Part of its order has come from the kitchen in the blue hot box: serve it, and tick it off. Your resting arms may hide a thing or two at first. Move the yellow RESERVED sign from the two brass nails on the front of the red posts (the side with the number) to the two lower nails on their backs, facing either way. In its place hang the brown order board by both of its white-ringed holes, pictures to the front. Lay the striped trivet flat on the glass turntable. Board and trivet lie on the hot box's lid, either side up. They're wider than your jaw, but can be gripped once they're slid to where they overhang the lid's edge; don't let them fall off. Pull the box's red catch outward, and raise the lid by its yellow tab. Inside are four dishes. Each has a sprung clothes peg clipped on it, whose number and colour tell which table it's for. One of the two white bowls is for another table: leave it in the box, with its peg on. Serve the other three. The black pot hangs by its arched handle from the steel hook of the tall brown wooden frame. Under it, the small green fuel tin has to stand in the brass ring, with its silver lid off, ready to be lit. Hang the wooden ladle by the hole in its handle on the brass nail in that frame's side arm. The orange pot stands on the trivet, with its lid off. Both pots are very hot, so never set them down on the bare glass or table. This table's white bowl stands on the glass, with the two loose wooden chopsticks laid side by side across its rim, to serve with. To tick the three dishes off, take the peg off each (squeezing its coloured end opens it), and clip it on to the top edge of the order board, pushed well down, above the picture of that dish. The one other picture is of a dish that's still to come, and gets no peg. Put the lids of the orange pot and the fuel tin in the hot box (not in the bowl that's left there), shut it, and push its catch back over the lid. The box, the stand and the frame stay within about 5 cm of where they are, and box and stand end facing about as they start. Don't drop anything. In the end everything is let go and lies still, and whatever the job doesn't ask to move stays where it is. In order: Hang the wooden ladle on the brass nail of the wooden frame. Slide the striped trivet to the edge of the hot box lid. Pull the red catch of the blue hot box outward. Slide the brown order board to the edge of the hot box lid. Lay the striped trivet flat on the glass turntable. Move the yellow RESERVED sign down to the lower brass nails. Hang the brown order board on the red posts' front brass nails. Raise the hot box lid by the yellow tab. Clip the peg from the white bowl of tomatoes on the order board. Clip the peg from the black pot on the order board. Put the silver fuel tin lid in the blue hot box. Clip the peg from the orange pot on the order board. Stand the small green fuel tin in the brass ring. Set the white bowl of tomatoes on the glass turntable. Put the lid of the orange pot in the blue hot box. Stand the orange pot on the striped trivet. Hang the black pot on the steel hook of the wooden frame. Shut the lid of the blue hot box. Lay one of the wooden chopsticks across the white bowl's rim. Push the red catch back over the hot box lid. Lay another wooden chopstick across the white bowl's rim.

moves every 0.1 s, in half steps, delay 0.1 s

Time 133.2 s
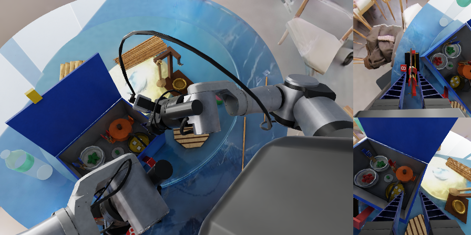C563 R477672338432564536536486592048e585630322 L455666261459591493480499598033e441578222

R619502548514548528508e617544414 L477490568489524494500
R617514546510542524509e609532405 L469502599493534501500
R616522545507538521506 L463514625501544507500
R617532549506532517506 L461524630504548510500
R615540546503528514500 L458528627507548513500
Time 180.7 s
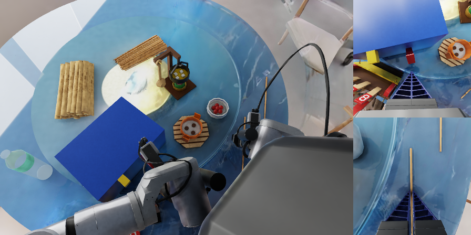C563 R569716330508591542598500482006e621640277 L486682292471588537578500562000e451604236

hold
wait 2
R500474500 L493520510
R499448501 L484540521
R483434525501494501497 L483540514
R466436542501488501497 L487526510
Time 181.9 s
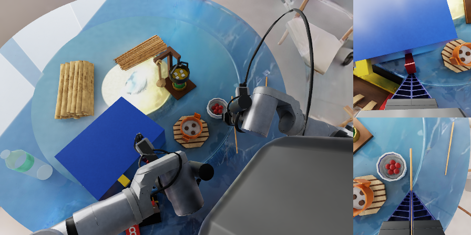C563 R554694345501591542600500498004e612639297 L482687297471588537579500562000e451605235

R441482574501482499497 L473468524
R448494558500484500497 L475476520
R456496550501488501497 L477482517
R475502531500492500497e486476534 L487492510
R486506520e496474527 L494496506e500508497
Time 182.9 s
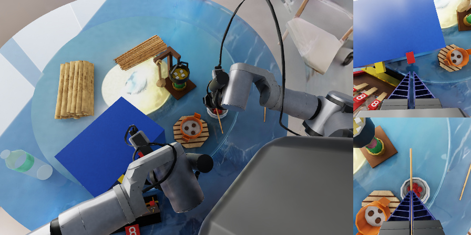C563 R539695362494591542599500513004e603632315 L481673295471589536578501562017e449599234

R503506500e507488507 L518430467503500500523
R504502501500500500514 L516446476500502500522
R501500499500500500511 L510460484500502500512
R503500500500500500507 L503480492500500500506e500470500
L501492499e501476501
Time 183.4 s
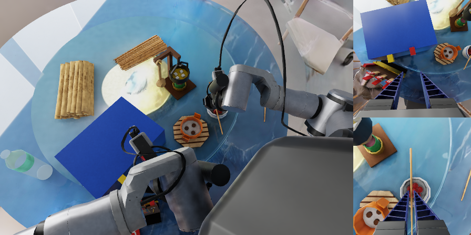C563 R539696362494591542599500514014e603631316 L484661289471588537579500562049e448592234

R501478501
R501458501
R506458506
R513470507e517468514 Le503474503
R537486511501502499505e534462506 Le504470501
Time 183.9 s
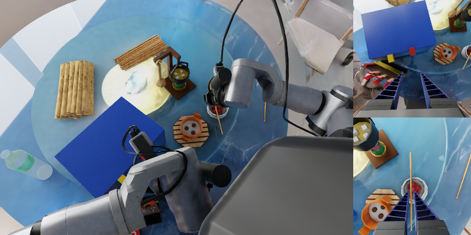C563 R540690362494591541599501514014e605628317 L485661289471588537579500562049e448589234

R555496515501502499505
R592514524499508499507
R617524538500514500500
R634536544500522497500
R632540544500526497500 Le504484501
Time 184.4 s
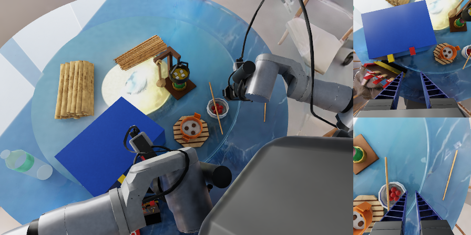C563 R564694370498591542600501504022e618620311 L484661289471588537579500562049e448586234

R629542544500526500500 Le504482501
R630542542500526500500
R622538539500524497500
R609534535500522497500
R578524527500516500500e501512487
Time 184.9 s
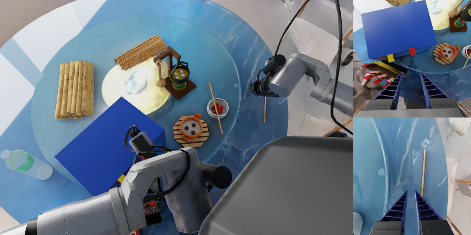C563 R594704380507591542599500483022e625619304 L484661289471588537579500562049e449584234

R555518518500512500500e499512490
R524508510
R507500504
hold
hold
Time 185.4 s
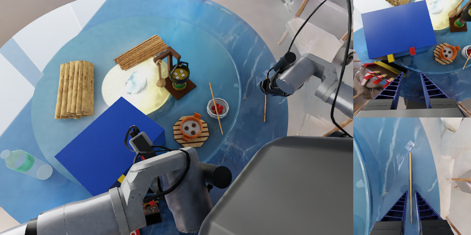C563 R601706383509591541598500478022e624622303 L484661289471588537579500562049e449584234

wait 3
R500516506
R500534508
R499542507
R500538508
R500528506
R500520500
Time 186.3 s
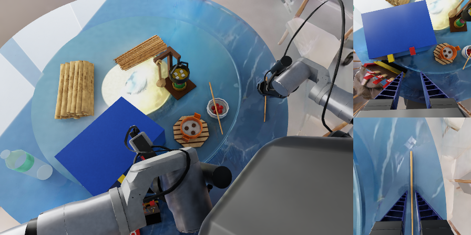C563 R601714385509591541597500478022e622625304 L484661289471588537579500562049e449584234

R499510499500498500478
R500504500500498500478
R501502499500500500491
hold
hold
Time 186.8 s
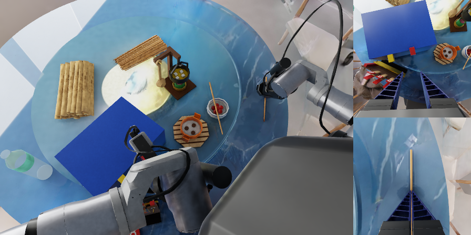C563 R601716385509590542598501479004e622625304 L484661289471588537579500562049e449584234

hold
R500476497
R497450497
R475440494500494500497
R453448485500490500497
R424444472500486500497
R404438466501482499497
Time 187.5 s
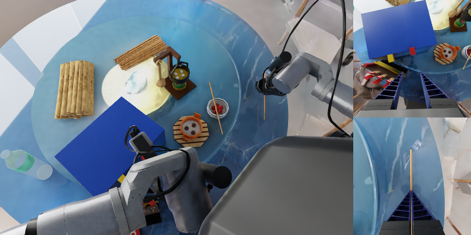C563 R592703381507591541599500483004e623621305 L484661289471588537579500562049e449584234

R392440463503480500497
R390448461500480500497
R388462459500478500497
R388472459501478501497e462524527
R392486458500480500497e453532527
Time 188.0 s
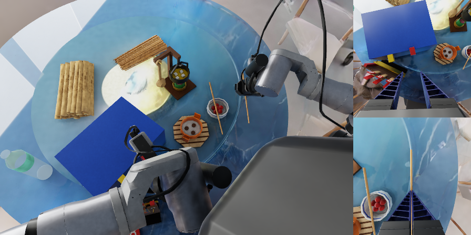C563 R567692372501591542600500499004e620620310 L484661289471588537579500562049e449584234

R391494459500480500497
R415496469500484500497
R439498476500488500497
R465504487500494500497
R477508492500496500497
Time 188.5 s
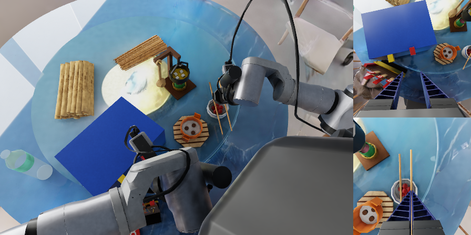C563 R546691363494591542599500513004e609626315 L484661289471588537579500562049e449584234

R490518496
R497526497
R499524499
R501516499
R500508500500500500514
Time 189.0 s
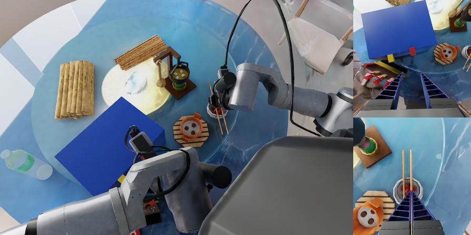C563 R544696363494591542599500513004e608629315 L484661289471588537579500562049e449584234

R501504501500500500511
R501502501500498500507
hold
hold
hold
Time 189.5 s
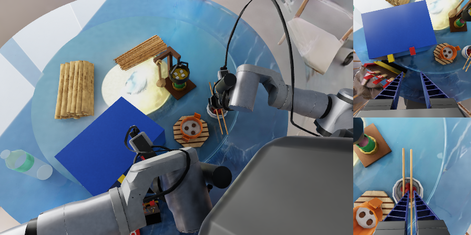C563 R544696362494591542599500514014e608628315 L484661289471588537579500562049e449584234

R501474501
R500450500
R499428493500500500514
R500418483501500501514e510452527
R500416480503500500523e513442527
R503422477501500499517
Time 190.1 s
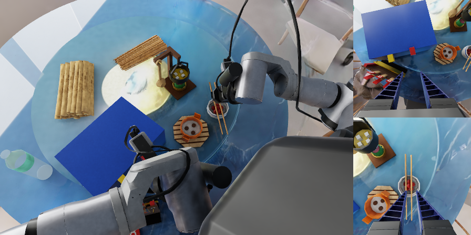C563 R545681360494591541599500513030e610621319 L484661289471588537579500562049e449584234

R499438484501500501516
R499456490501500501508e509448517
R500478494e509456514
R501492501
hold
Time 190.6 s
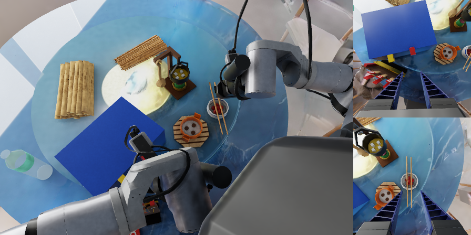C563 R545670356494591542599500513049e611611323 L484661289471588537579500562049e449584234

hold
hold
hold
hold
hold
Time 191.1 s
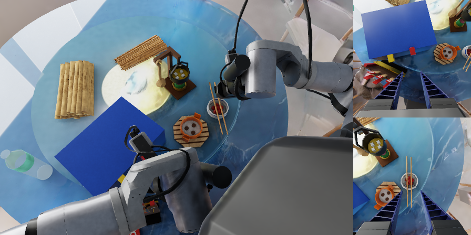C563 R545670356494591542599500513049e611611323 L484661289471588537579500562049e449584234

hold
hold
hold
hold
hold
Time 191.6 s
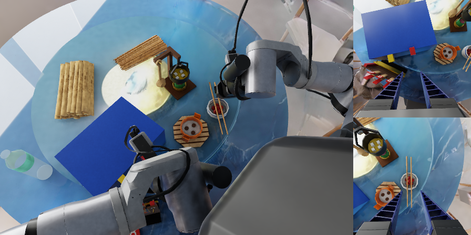C563 R545670356494591542599500513049e611611323 L484661289471588537579500562049e449584234

hold
hold
hold
hold
hold
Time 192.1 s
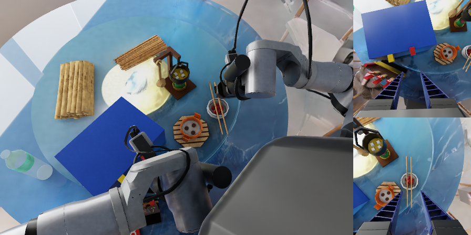C563 R545670356494591542599500513049e611611323 L484661289471588537579500562049e449584234

done
